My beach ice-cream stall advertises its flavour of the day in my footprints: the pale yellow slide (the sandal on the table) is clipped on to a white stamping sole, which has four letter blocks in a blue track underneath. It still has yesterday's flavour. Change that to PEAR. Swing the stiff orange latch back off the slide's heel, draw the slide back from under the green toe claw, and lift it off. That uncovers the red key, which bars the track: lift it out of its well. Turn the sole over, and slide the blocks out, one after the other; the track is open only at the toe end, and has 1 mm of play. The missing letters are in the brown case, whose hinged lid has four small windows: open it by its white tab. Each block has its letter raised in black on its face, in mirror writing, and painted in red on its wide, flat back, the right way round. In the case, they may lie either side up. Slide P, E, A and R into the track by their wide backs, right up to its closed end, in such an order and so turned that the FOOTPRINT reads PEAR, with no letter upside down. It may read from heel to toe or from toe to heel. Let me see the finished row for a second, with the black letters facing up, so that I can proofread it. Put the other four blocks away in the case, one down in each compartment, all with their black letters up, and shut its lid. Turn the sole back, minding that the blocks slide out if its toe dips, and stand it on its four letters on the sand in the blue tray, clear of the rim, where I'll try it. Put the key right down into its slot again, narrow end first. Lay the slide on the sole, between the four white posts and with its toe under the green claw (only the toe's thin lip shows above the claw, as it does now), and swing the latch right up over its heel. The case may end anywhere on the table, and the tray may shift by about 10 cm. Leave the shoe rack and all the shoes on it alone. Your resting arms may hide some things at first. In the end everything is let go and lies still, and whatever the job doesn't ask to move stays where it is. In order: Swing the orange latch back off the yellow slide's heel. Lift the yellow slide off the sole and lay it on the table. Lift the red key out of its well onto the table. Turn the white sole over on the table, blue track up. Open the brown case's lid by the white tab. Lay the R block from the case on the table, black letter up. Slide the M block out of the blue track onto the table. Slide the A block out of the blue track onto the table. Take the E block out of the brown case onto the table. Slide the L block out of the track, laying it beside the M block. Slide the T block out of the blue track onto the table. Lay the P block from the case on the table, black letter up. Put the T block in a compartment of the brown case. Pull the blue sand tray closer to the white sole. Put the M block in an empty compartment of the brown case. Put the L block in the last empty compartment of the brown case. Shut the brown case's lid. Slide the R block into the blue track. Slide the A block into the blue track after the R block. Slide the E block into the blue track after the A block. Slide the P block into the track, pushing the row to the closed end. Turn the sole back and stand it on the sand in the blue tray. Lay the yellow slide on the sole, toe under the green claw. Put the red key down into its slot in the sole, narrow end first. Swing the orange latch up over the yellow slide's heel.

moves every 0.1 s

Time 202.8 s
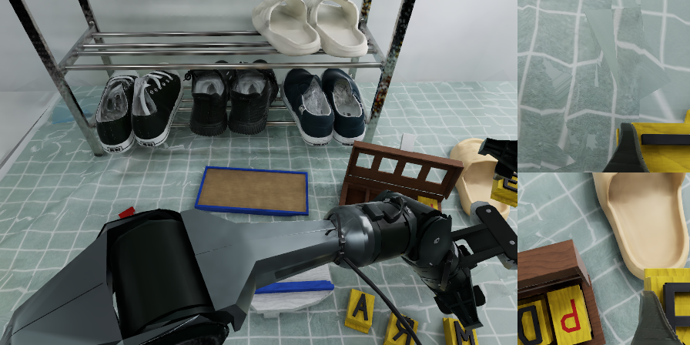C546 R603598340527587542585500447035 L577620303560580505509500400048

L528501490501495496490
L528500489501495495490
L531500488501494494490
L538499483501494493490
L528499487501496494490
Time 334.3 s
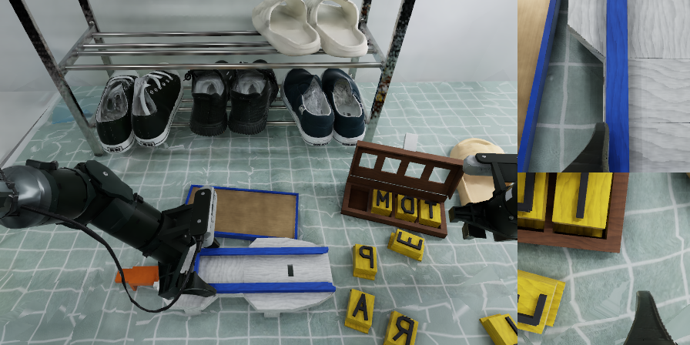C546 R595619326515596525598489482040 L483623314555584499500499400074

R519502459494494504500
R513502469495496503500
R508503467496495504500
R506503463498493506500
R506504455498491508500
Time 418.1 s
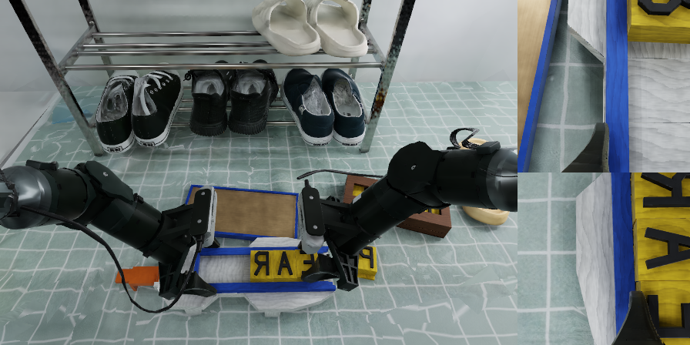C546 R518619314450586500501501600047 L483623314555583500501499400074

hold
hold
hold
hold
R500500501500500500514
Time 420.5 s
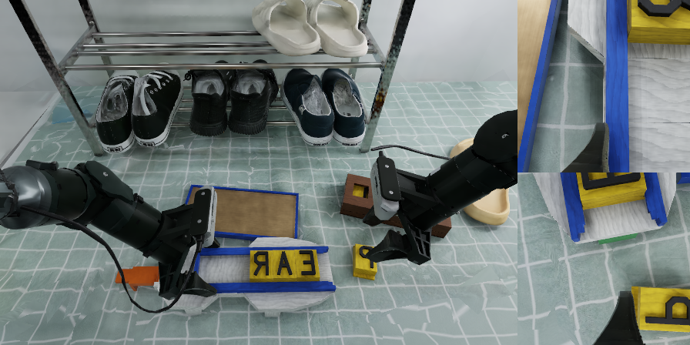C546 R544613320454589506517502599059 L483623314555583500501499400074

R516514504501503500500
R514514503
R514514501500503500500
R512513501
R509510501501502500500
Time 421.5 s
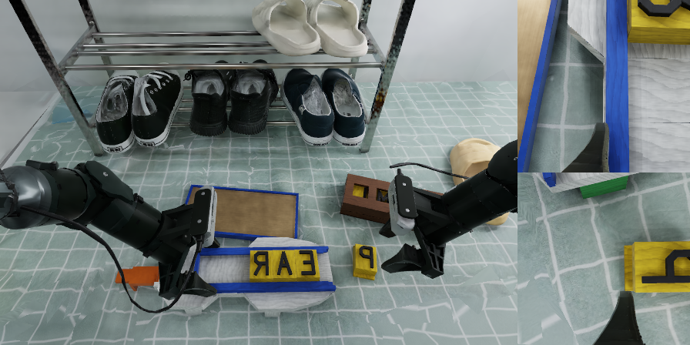C546 R552621320456589509522501598059 L483623314555583500501499400074

R504504502
R502502502
R501501501
hold
hold
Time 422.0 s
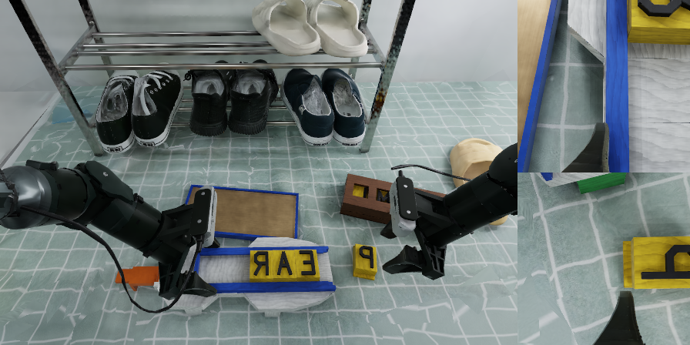C546 R553622321456589509522501597059 L483623314555583500501499400074

hold
hold
hold
hold
R492504502500500501506
R485507503501500503506
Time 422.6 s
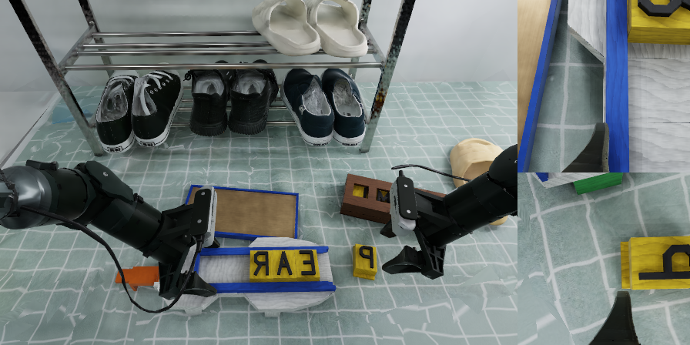C546 R553622321455589510523501597063 L483623314555583500501499400074

R481508504501499503500
R481507503501498503500
R486505501
R489505501
R491505501
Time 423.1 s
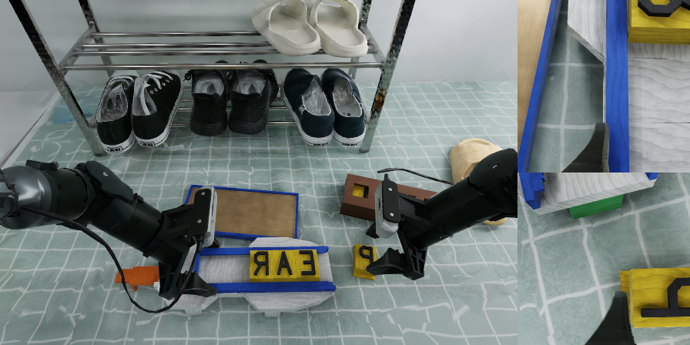C546 R548626323453588510523501597064 L483623314555583500501499400074

R492506501501499501500
R494505500
R495506499
R496507499
R497507499
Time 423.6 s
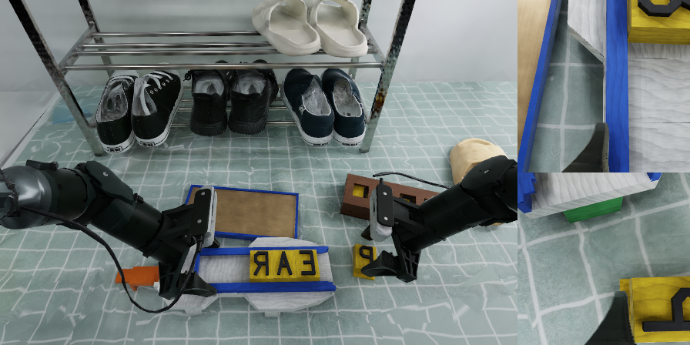C546 R546628323452587511523501597064 L483623314555583500501499400074

R497505498
R497502498
R497500498
R497500498
R497500498
R497500498
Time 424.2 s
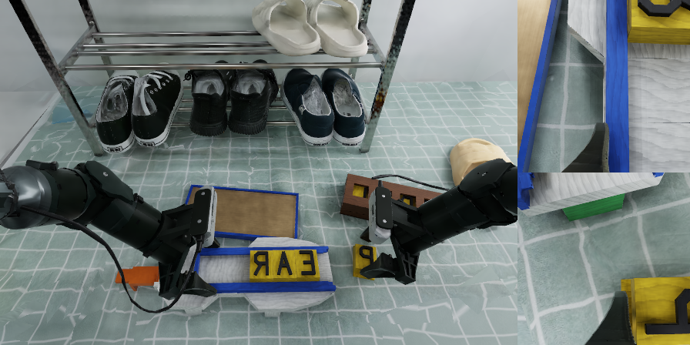C546 R546629323452587511523500597064 L483623314555583500501499400074

R498500499
hold
hold
hold
R500500500500500501460
R500500500500500501460
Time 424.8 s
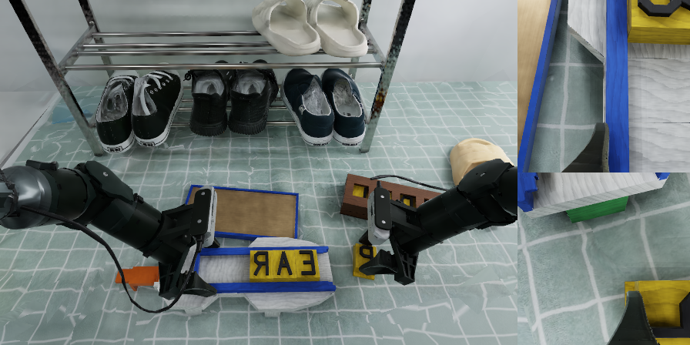C546 R546629323452587511522500598049 L483623314555583500501499400074

R500500500500500500460
R500500499499500500460
R500500499499500500460
R500500499499500500460
hold
hold
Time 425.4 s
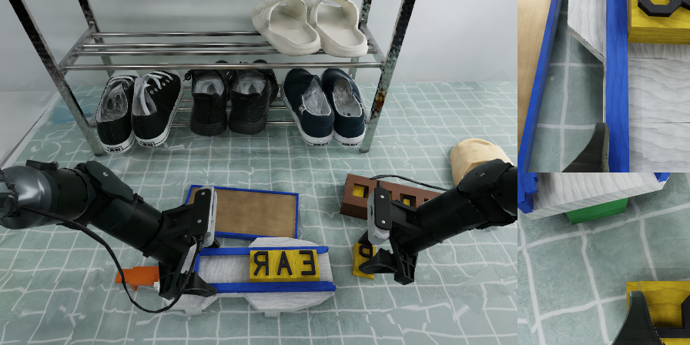C546 R546629323452587511522500598047 L483623314555583500501499400074

hold
hold
R500480499500498500490
R500460499
R497461495501491500490
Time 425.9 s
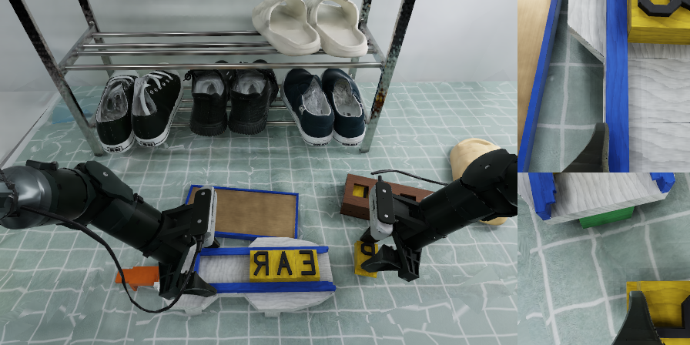C546 R545624322452587507520502598047 L483623314555583500501499400074

R494472492501485499490
R492486488501481499490
R492490488502480499490
R492492487502479500490
R492493488502479500490
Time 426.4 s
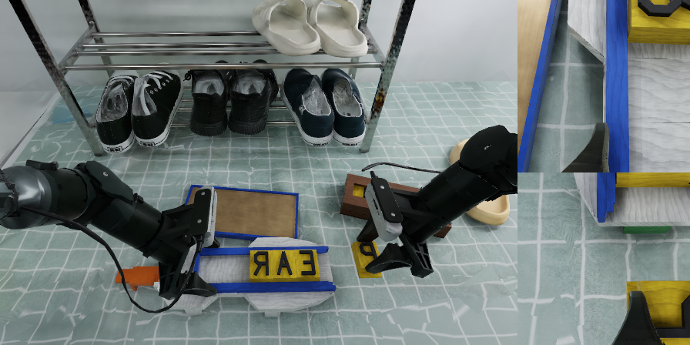C546 R543619317452588496498503600047 L483623314555583500501499400074

R493495488501480500490
R493496490501482500490
R495496492501485500490
R493497496502489501490
R492498499502493502490
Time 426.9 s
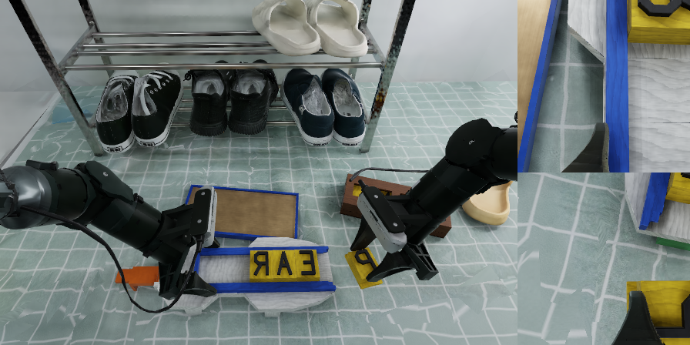C546 R540618313455588485475504597047 L483623314555583500501499400074

R490498500503495503490
R490498501503496504490
R491498502502497504490
R494498503502499503490
R495497503
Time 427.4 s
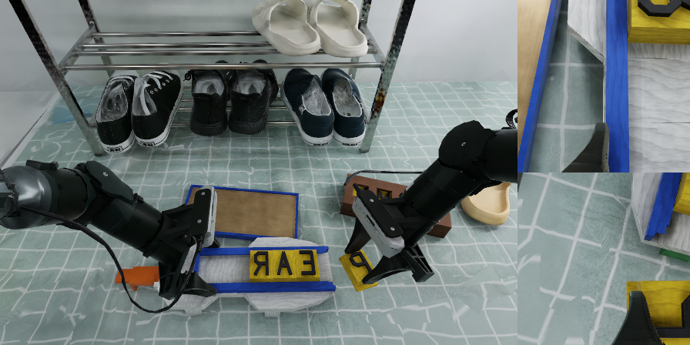C546 R539618312454587483471503596047 L483623314555583500501499400074

R496497503
R496497503
R496497503
R497497503
R498498503
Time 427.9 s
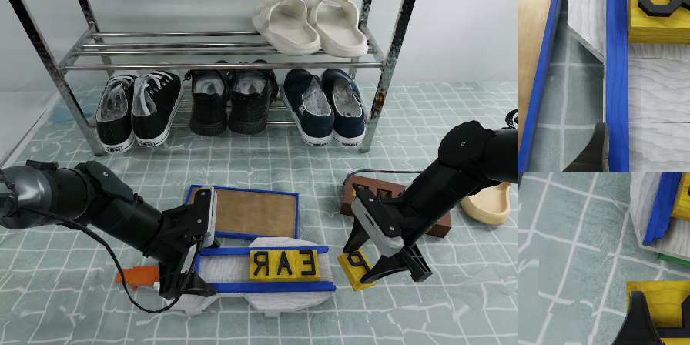C546 R538618312453586483470502595047 L483623314555583500501499400074

R499498503
R500498502
R500498502
hold
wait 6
R502501501500498499490
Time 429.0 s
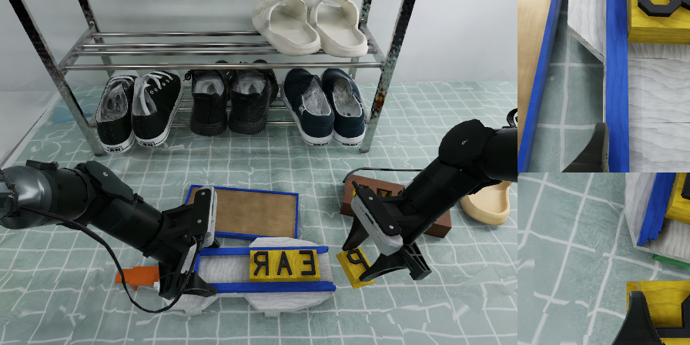C546 R538617313452586485471501596047 L483623314555583500501499400074

R505502503500497499490
R501502502
R497504499498498499490
R495506497497499499490
R493507496497499498490
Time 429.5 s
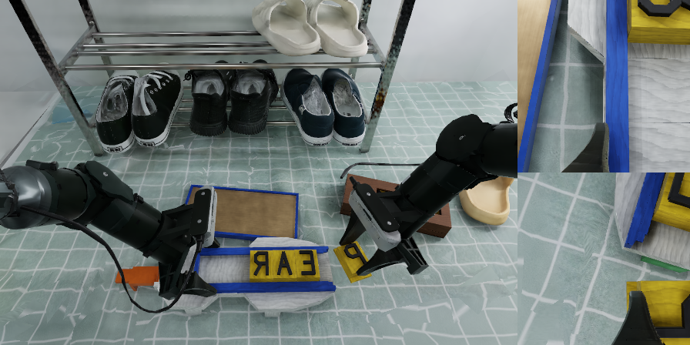C546 R537617315452587486469498595047 L483623314555583500501499400074

R493508496497499498490
R494508497
R496509498
R497509498
R498508499
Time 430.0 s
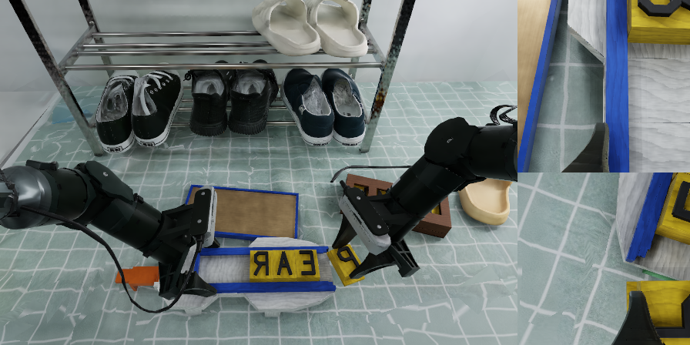C546 R534618314453587485467499594047 L483623314555583500501499400074

R498507500
R499506501
R499505502
R499505503
R498504505
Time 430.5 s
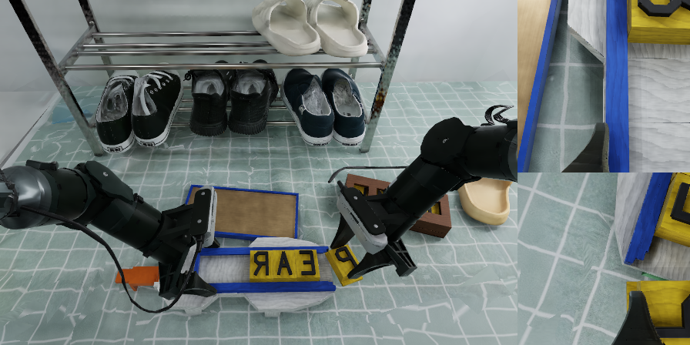C546 R533618314453587484467500594047 L483623314555583500501499400074

R497504506
R497504507500502500490
R497503507500503500490
R496503506500503500490
R496503506500503500490
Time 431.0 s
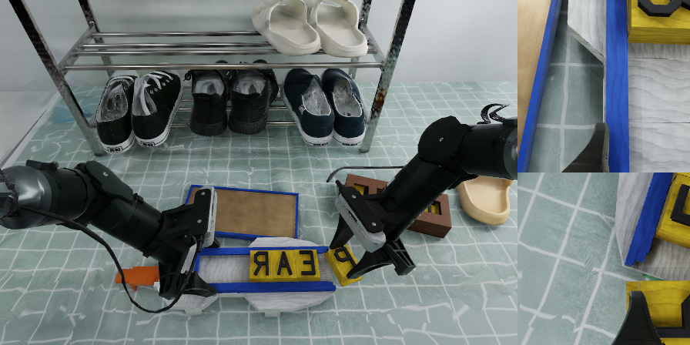C546 R533618314453587482467502594047 L483623314555583500501499400074

R497503506500503500490
R497503506
R497503506
R498502505
R499501502
